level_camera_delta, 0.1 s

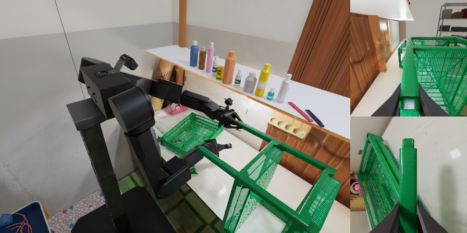R 220 771 788, 22 68 70, 14 68 -72, 21. L 308 516 679, 66 2 -75, -75 1 -66, 21. Camera 900, 0 56 83, 100 0 0

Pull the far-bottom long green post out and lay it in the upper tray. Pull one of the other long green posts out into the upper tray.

R486491530498483496479 L499499507498499500479
